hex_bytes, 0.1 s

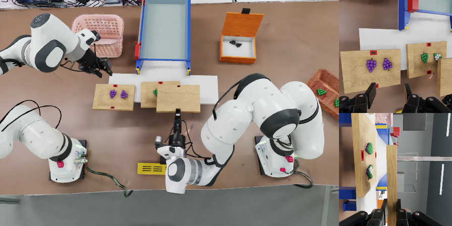R 26 1048 427, 5 2 100, -2 -100 2, 16. L -292 931 563, 34 94 -1, 94 -34 -3, 51. Camera 1267, -1 93 38, 100 1 0

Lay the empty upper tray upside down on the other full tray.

7A28107EF7FA7F8802FF28008008008008008006B1
